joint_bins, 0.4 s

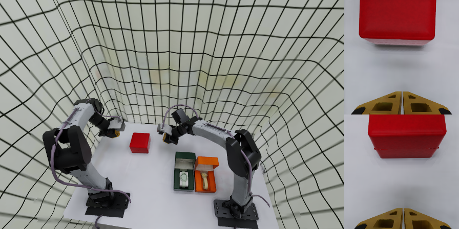R joints 41 112 84 -33 -29 -42, 302 61 107, -1 66 -75, 100 1 0, 0. L joints 17 98 81 -80 25 105, 292 327 139, 3 -43 -90, -100 -7 0, 0. Camera -110 7 793, 66 3 -75, 6 -100 2

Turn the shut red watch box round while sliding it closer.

129 134 130 136 125 131 0 129 135 133 126 126 134 0
